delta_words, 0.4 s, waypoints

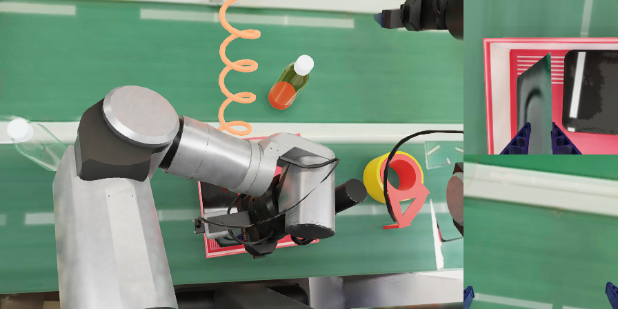R 403 586 415, -11 81 57, 98 -1 20, 103. L 129 786 28, -25 95 -18, -16 14 98, 18. Camera 833, 14 96 23, 99 -14 0

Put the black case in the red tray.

L down 13 near 1 tipaway 0 close 18
